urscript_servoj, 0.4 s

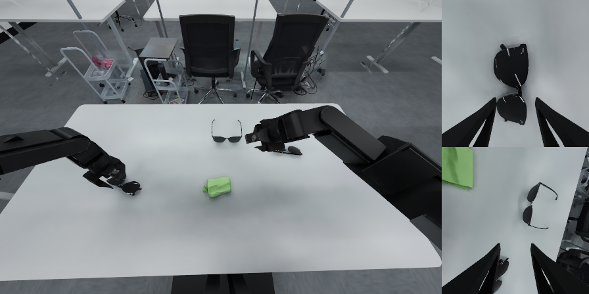R joints -35 37 47 -107 -28 56 62, 488 -110 176, 30 37 -88, 89 23 40, 45. L joints 54 -66 -94 83 -17 -64 15, 370 444 49, -26 -9 -96, -89 41 21, 56. Torso joints 39. Base. Camera 219 27 590, 50 -1 -87, 0 -100 1
servoj([-0.6115, 0.6437, 0.8134, -1.8686, -0.4839, 0.9802, 1.0804]) # right
rq_move(140) # right
servoj([0.9449, -1.1451, -1.6388, 1.4539, -0.3015, -1.1188, 0.2618]) # left
rq_move(111) # left
set_torso([0.039])
set_base([0.000, 0.000, 0.0000])

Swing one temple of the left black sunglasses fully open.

rq_move(141) # right
servoj([0.9236, -1.1343, -1.6397, 1.4394, -0.3005, -1.0950, 0.2553]) # left
rq_move(109) # left
set_base([0.000, 0.000, 0.0001])
